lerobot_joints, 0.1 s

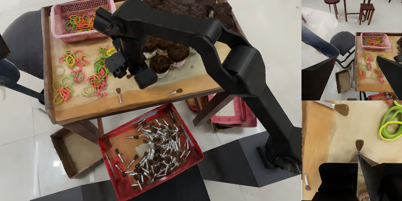R joints 40 144 125 -71 0 -65, 371 5 12, 0 1 -100, 97 26 0, 2. L joints 0 71 74 -44 -1 -1, 355 312 290, 76 1 -65, 2 -100 1, 85. Camera 51 42 577, 34 -9 -94, -27 -96 0
{"right_j1.pos": 40.2, "right_j2.pos": 144.3, "right_j3.pos": 125.4, "right_j4.pos": -70.8, "right_j5.pos": -0.3, "right_j6.pos": -64.6, "right_grip.pos": 3, "left_j1.pos": -0.1, "left_j2.pos": 70.6, "left_j3.pos": 74.4, "left_j4.pos": -44.1, "left_j5.pos": -0.7, "left_j6.pos": -0.9, "left_grip.pos": 99}

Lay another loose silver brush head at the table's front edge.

{"right_j1.pos": 40.2, "right_j2.pos": 144.5, "right_j3.pos": 125.7, "right_j4.pos": -71.0, "right_j5.pos": -0.3, "right_j6.pos": -64.6, "right_grip.pos": 0, "left_j1.pos": -0.1, "left_j2.pos": 70.6, "left_j3.pos": 74.4, "left_j4.pos": -44.1, "left_j5.pos": -0.7, "left_j6.pos": -0.9, "left_grip.pos": 100}
